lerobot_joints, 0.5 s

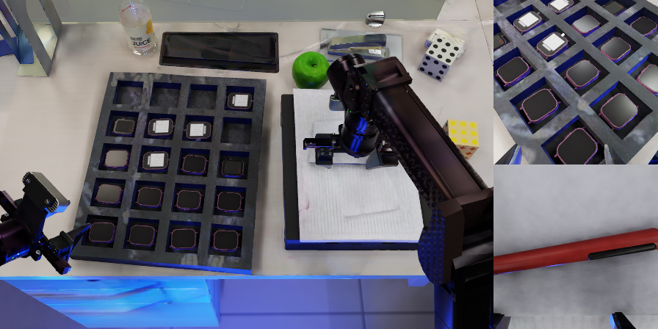R joints 16 125 113 -77 -1 18, 407 -177 89, -3 0 -100, -1 -100 0, 64. L joints 24 71 40 -27 48 56, 301 288 124, 59 -55 -60, -71 -71 -5, 51. Camera 1 0 914, 45 0 -90, 0 -100 -1
{"right_j1.pos": 16.5, "right_j2.pos": 125.4, "right_j3.pos": 113.5, "right_j4.pos": -77.5, "right_j5.pos": -0.9, "right_j6.pos": 18.0, "right_grip.pos": 73, "left_j1.pos": 23.5, "left_j2.pos": 71.5, "left_j3.pos": 39.8, "left_j4.pos": -26.7, "left_j5.pos": 47.7, "left_j6.pos": 55.7, "left_grip.pos": 58}

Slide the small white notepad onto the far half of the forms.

{"right_j1.pos": 14.9, "right_j2.pos": 134.1, "right_j3.pos": 128.2, "right_j4.pos": -83.2, "right_j5.pos": -0.3, "right_j6.pos": 15.8, "right_grip.pos": 73, "left_j1.pos": 16.8, "left_j2.pos": 89.5, "left_j3.pos": 60.0, "left_j4.pos": -47.8, "left_j5.pos": 38.0, "left_j6.pos": 78.4, "left_grip.pos": 58}
